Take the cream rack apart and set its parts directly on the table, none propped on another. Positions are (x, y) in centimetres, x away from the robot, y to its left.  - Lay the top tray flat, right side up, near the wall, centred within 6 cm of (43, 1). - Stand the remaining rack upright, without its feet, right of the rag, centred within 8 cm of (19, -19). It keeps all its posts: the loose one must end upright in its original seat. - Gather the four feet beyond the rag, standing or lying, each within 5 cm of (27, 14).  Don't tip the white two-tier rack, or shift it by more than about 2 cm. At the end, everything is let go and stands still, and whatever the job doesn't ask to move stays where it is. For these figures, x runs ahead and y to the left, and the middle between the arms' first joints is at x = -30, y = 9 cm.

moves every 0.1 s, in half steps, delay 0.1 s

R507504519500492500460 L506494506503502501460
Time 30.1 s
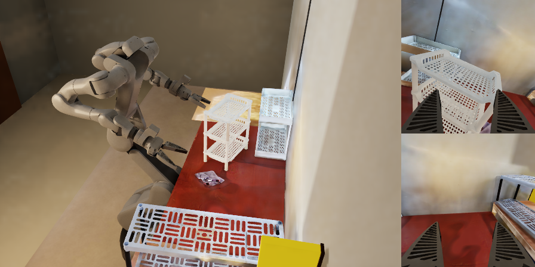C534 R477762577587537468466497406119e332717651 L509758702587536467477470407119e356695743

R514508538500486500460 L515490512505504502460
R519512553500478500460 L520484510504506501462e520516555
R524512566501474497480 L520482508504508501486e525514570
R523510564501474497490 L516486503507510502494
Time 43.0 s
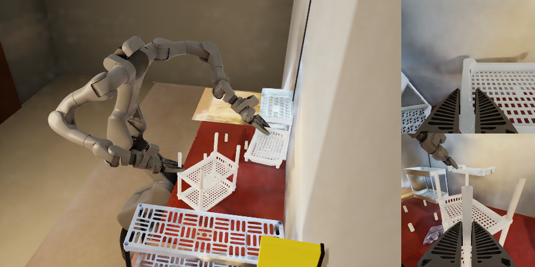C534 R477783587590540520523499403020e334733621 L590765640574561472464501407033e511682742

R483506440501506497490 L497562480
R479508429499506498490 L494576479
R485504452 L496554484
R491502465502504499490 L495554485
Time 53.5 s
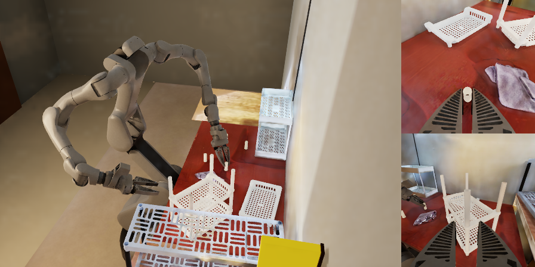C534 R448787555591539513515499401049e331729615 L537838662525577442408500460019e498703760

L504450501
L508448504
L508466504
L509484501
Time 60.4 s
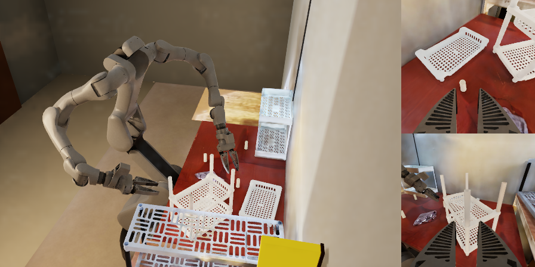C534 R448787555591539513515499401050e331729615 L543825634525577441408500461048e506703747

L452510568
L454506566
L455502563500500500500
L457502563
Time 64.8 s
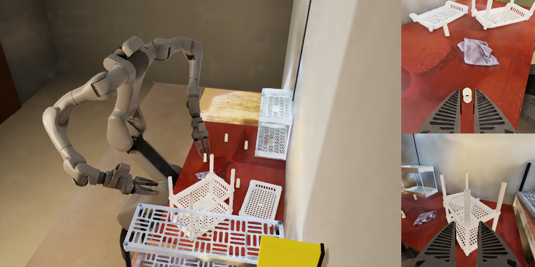C534 R448787555591539513515499401050e331729615 L505839683521577440406501467024e495695768

L503500501500500500491
L503500501500500500491
L503500501500500500491
L502480499
L502460499
L506448498
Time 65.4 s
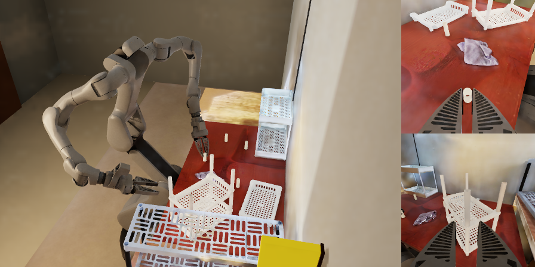C534 R448787555591539513515499401050e331729615 L504837683521577440406500467020e493694769

L512444498
L514464497
L516484496
L504498501
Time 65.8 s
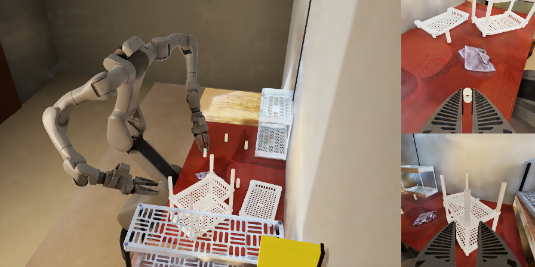C534 R448787555591539513515499401050e331729615 L505829683521577440406500467020e488688775

hold
hold
L515498488
L528498477
L544500463500498500490
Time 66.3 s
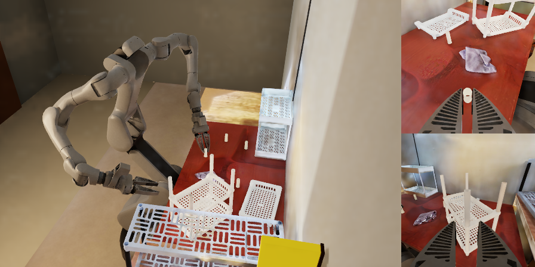C534 R448787555591539513515499401050e331729615 L507828681521577440406500467020e489688774

L549504459
L544504458502498499490
L544504458
L546504456501498502490
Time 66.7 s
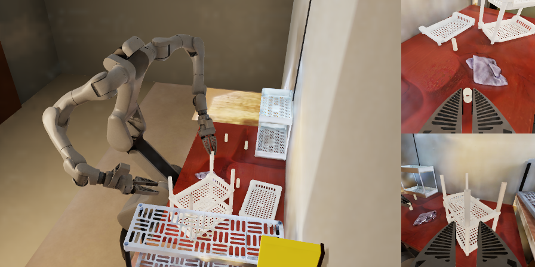C534 R448787555591539513515499401050e331729615 L518828673523577440406501465020e497688766

L550504456
L548504455
L548504455503498501490
L548504455
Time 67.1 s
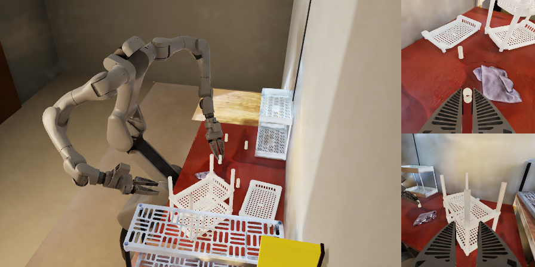C534 R448787555591539513515499401050e331729615 L529827663523577440407500463020e504688757

L548504455
L548504455500498500490
L548504455
L547506453501498502490
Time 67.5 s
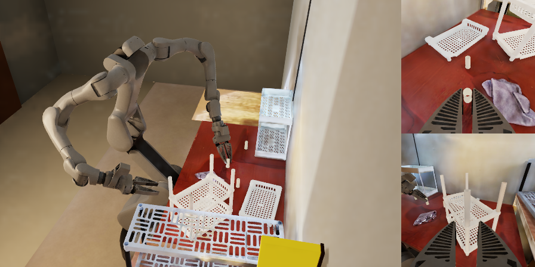C534 R448787555591539513515499401050e331729615 L540827654525577441408501462020e508689748

L549504453
L547504453503498501490e510516464
L547508453e508522463
L538522463
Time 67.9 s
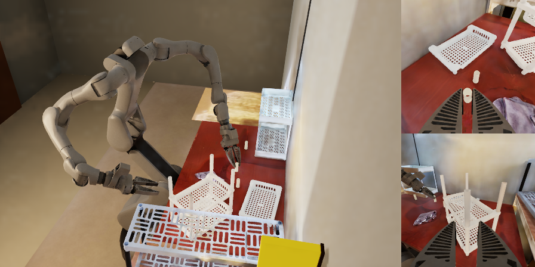C534 R448787555591539513515499401050e331729615 L552826643526577441408501461020e511691740

L535518462501498502490
L522510473
L508522482
L505530485
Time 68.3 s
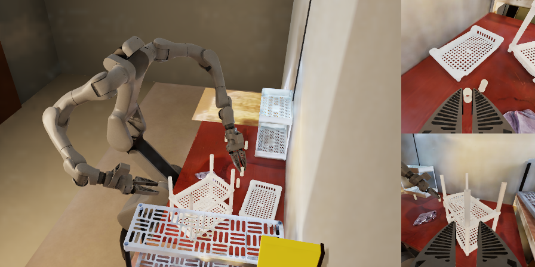C534 R448787555591539513515499401050e331729615 L558829638526577442408501460020e512694732

L503530484
L503524484
L501518485
L500514487
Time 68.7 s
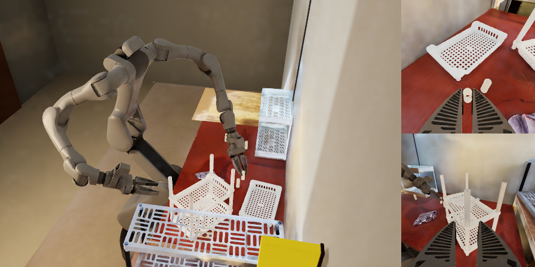C534 R448787555591539513515499401050e331729615 L560835636526577442408501460020e512698728

L498508490
L499506492
L502506493
L502508493
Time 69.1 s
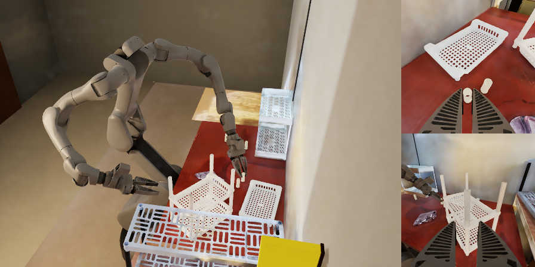C534 R448787555591539513515499401050e331729615 L560837635526578442408501460020e512700726

L499510492
L499508492
L500504494
L498500494
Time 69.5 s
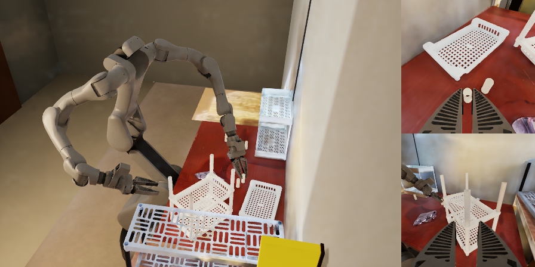C534 R448787555591539513515499401050e331729615 L560839634526577442408501460020e511702724

L497500497
hold
hold
L497500497
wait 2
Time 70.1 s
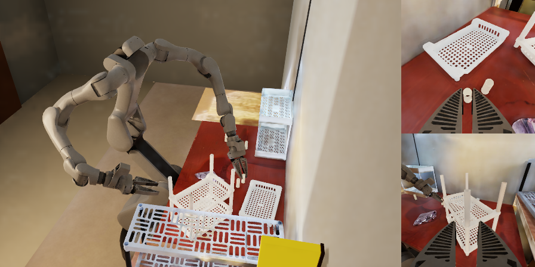C534 R448787555591539513515499401050e331729615 L560839634526577442408501460020e511702724

hold
hold
L500500500500498500514
L500500500500498500512
L500500500500500500509
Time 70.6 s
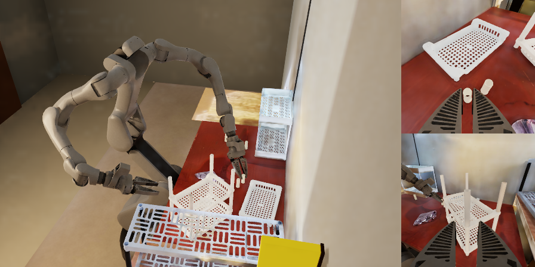C534 R448787555591539513515499401050e331729615 L560839634526577442409500459026e511702724

hold
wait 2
L503480501
L501462504
L505436526502498499518
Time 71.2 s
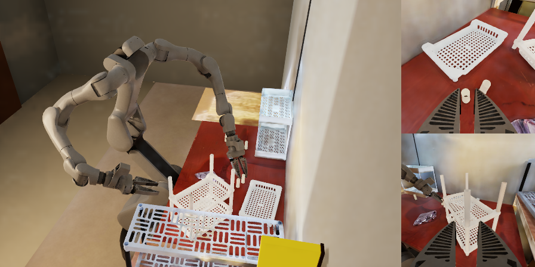C534 R448787555591539513515499401050e331729615 L559836633526577442409500459030e512700726

L507422544502494499518
L516444562499490498509
L518478574499488498500e487486569
L518496579502486499500
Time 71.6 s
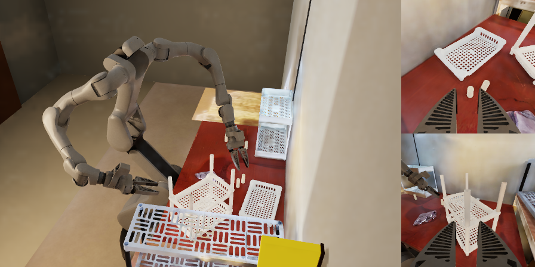C534 R448787555591539513515499401050e331729615 L560825642528577443411500455047e512692737

L512504581503486501500
L510506581502488499500
L514502580501488497500
L515498576501488497500
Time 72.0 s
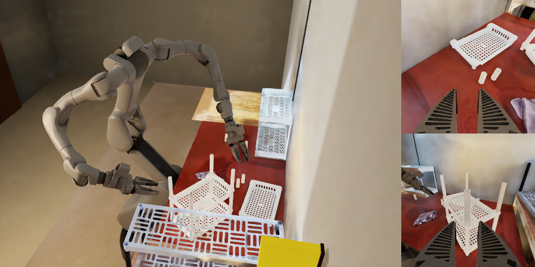C534 R448787555591539513515499401050e331729615 L562826657533577446415499447047e508691748

L515498576500488500500e473502554
L517498575499488498500e470504553
L504512586503486501500
L504508582503486501500
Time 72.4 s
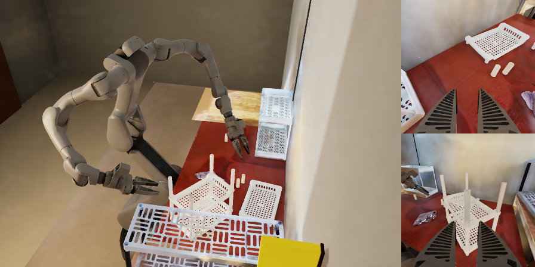C534 R448787555591539513515499401050e331729615 L565825671538577449420500440047e503691757

L511502577502488499500
L513502576500488500500
L510500575499488498500
L509502578501488497500
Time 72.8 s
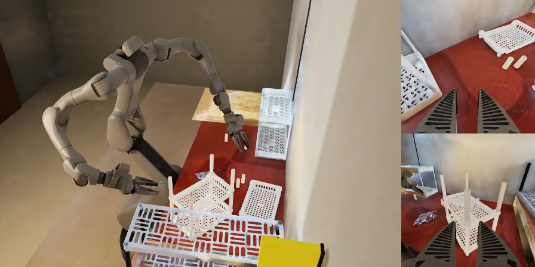C534 R448787555591539513515499401050e331729615 L567826686543577453426500433047e499690764

L509504578502488499500
L511502577500488500500
L509504578500488500500
L510508579502486499500
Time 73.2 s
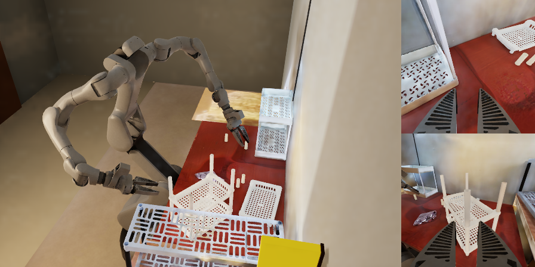C534 R448787555591539513515499401050e331729615 L569826701547577456432500427047e494689770

L511510577500486500500
L510510573500488500500
L504506545503494501500
L503522520501496502500
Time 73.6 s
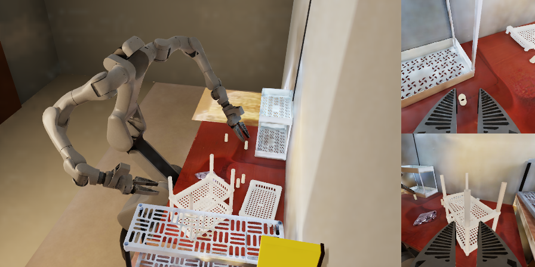C534 R448787555591539513515499401050e331729615 L571827714550577461438500422047e491689772

L506534511
L505536507
L502530506500498500500
L501520502
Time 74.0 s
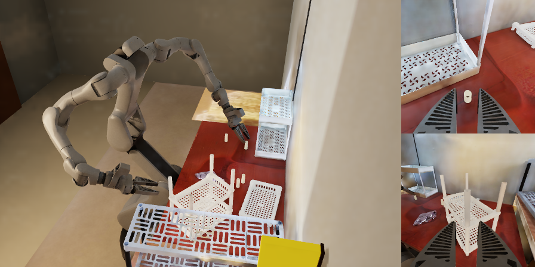C534 R448787555591539513515499401050e331729615 L573832716551577461439500420047e493692770

L500516500
L504516501
L504514499
L503512497
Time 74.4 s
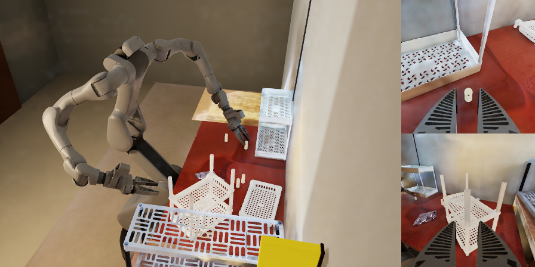C534 R448787555591539513515499401050e331729615 L573836717551577462440500420047e495694768

L503510497
L503510497
L503510497
L503506497
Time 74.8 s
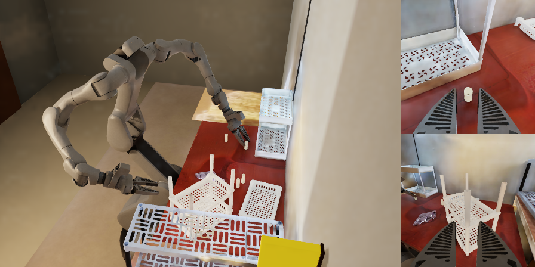C534 R448787555591539513515499401050e331729615 L573838716551577462440500420047e495696767

hold
hold
hold
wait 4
L500500500500500500463
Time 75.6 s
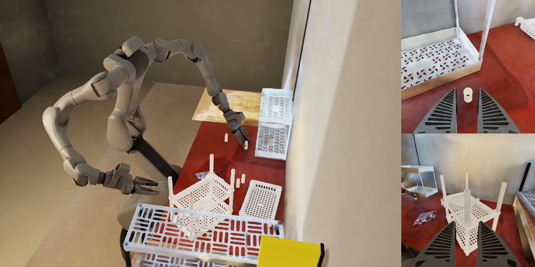C534 R448787555591539513515499401050e331729615 L573838716551577462440500420047e496697766

L500500500500500500463
L500500500500500500483
L500500500500500500491
L500500500500500500491
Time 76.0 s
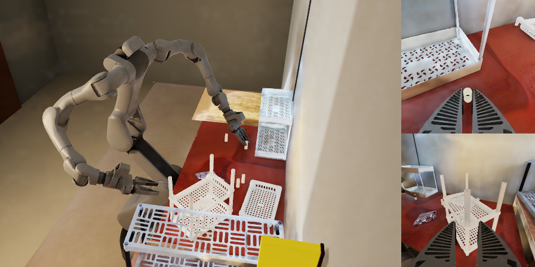C534 R448787555591539513515499401050e331729615 L573838716551577462440500420020e495696767

L500500500500500500491
L495480504
L488460509
L486452516
L487450517
L494470513
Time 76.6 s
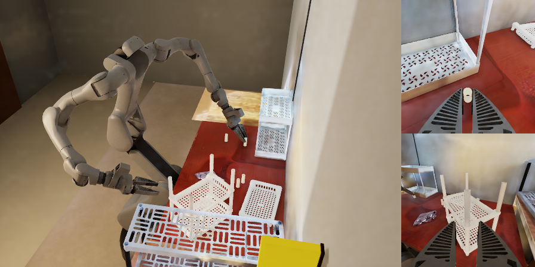C534 R448787555591539513515499401050e331729615 L571831717551577461440499420020e492692771

L499490509
L496502506
L495504504
L495504504
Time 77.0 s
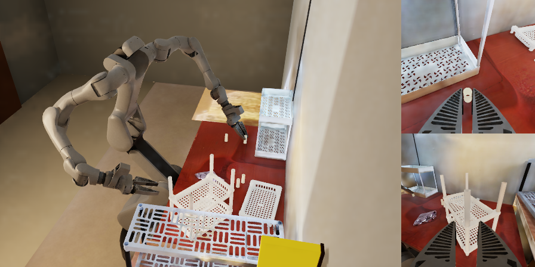C534 R448787555591539513515499401050e331729615 L571828718551577461440499420020e490689773

L499502503
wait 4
L491500482502504499490
L486500462
L479498442500506500490
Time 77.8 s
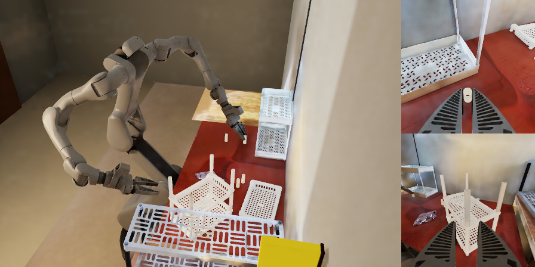C534 R448787555591539513515499401050e331729615 L570828716551577462439501420020e491689773

L475500430499508503490
L475500424498508501490
L485498452
L483498453500506500490
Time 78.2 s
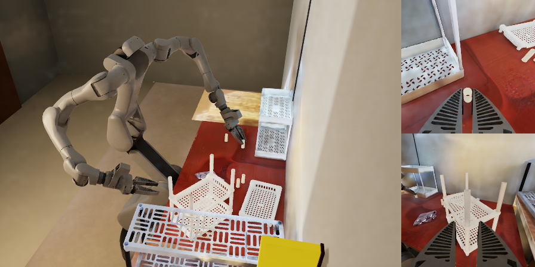C534 R448787555591539513515499401050e331729615 L566828704549577459436500423020e493690771

L480500439500508500490
L475500424500508500490
L483498449
L481498447498506501490
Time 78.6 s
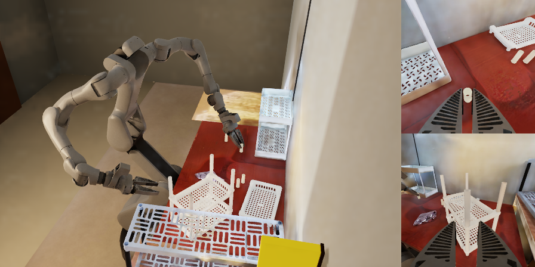C534 R448787555591539513515499401050e331729615 L562828693548577458433501426020e495691768

L479498437498506501490
L475498426499508503490
L480502450
L482500449500504500490
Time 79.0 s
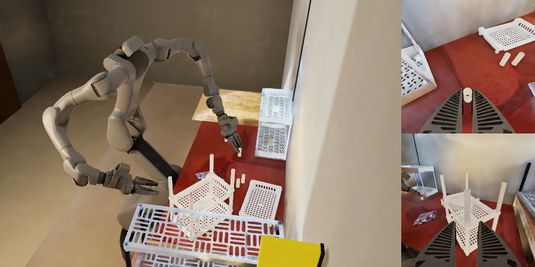C534 R448787555591539513515499401050e331729615 L559828682545577455429501429020e499692764

L479498437500506500490
L470500424499508503490
L480500450
L479500448498504501490
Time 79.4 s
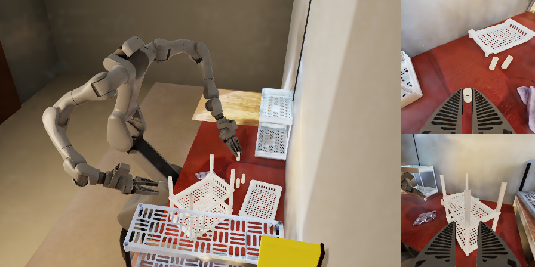C534 R448787555591539513515499401050e331729615 L555828671544577454427501432020e502693759

L476502439498506501490
L468502424499508503490
L480500450
L480500450501504502490e506516481
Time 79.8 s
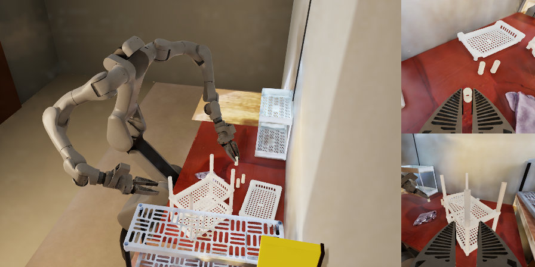C534 R448787555591539513515499401050e331729615 L552828660542577452424501435020e505695753

L476502439500506500490e508522476
L458510432499508503490
L473506455
L482504451501504502490
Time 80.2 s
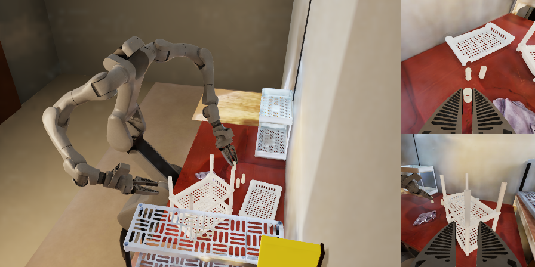C534 R448787555591539513515499401050e331729615 L547827648540577450421501438020e507698748

L478506440501506502490
L475504430501506502490
L481506454501504502490
L491520469e498526482
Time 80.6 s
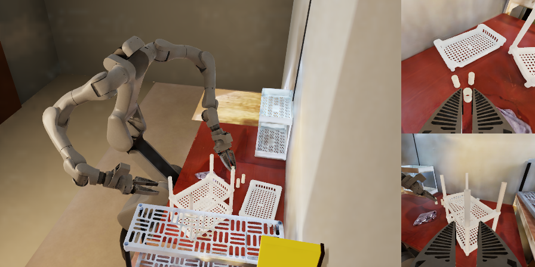C534 R448787555591539513515499401050e331729615 L544828638538577449419501441020e509700741

L501532478e496532482
L493542486
L495530485
L498520484
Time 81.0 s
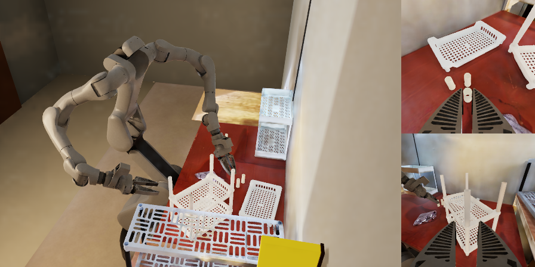C534 R448787555591539513515499401050e331729615 L544833634537578449419501442020e509705737

L501514485
L500506487
L498504490
L501506491
